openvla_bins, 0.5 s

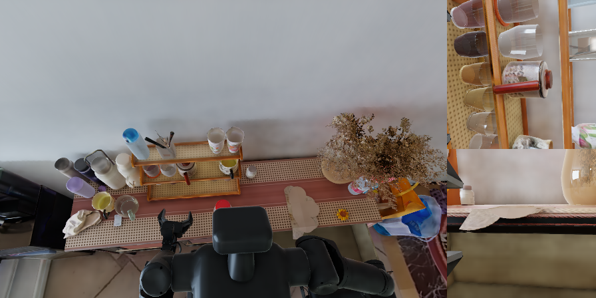R 382 494 1166, -9 -80 60, 0 60 80, 69. L -203 267 1072, 8 -73 68, 100 10 -1, 107. Camera 1490, 1 -44 -90

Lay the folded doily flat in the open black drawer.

126 97 147 128 128 128 133 128 128 128 128 128 128 255
